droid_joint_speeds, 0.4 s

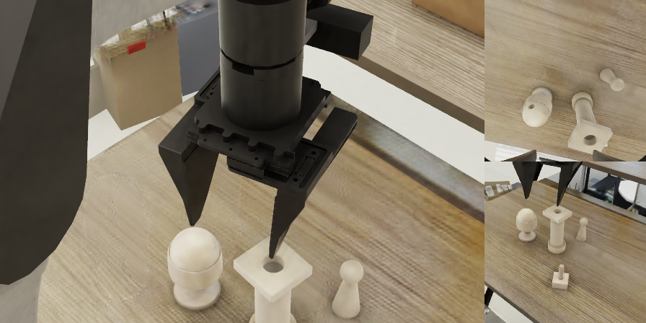R joints 15 102 88 -75 1 -2, 275 71 130, 0 -1 -100, 31 -95 1, 67. Camera 7 -214 590, 49 51 -71, 72 -70 0

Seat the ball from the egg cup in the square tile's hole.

[0.27, 0.07, 0.02, -0.03, 0.00, -0.39, 0.10]
